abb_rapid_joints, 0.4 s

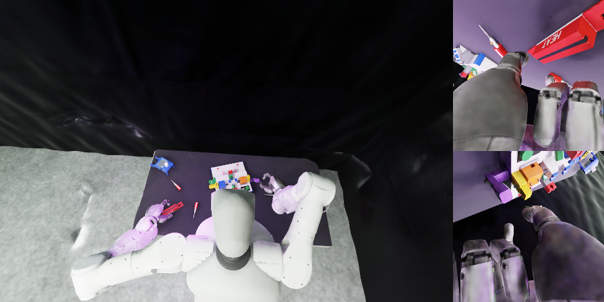R joints 128 -16 -88 114 27 -60 40, 461 -169 150, 37 60 -71, -86 51 -2, 26, tips -39 -78 198, -35 -109 197, -18 -75 99, 1 -78 91, 19 -87 80. L joints 93 -112 -48 119 -98 -26 -11, 263 374 64, 29 -36 -89, 85 52 7, 43, tips -47 71 199, -46 124 200, -17 75 101, 3 76 93, 21 82 84. Camera -86 36 1324, 53 2 -85, 8 -100 2
T_ROB_R: MoveAbsJ [128.0,-15.8,-87.6,114.2,27.2,-59.5,39.5], vmax, fine, tool0;
T_ROB_R: g_MoveTo 25.5;
T_ROB_R: Set_thumb [-38.9,-77.6,198.4];
T_ROB_R: Set_index [-35.0,-108.8,196.5];
T_ROB_R: Set_middle [-17.6,-74.7,98.9];
T_ROB_R: Set_ring [1.1,-78.3,90.5];
T_ROB_R: Set_little [19.3,-86.8,80.1];
T_ROB_L: MoveAbsJ [93.3,-111.7,-47.8,118.7,-97.8,-25.6,-10.5], vmax, fine, tool0;
T_ROB_L: g_MoveTo 43.2;
T_ROB_L: Set_thumb [-46.9,70.6,198.9];
T_ROB_L: Set_index [-46.1,124.4,200.0];
T_ROB_L: Set_middle [-16.6,74.8,100.8];
T_ROB_L: Set_ring [2.8,75.5,92.7];
T_ROB_L: Set_little [20.6,82.5,84.1];

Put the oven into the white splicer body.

T_ROB_R: g_MoveTo 27.0;
T_ROB_R: Set_thumb [-38.6,-78.4,198.1];
T_ROB_R: Set_index [-34.8,-108.3,196.3];
T_ROB_L: MoveAbsJ [89.6,-111.2,-45.1,117.9,-94.0,-27.1,-9.7], vmax, fine, tool0;
T_ROB_L: g_MoveTo 44.9;
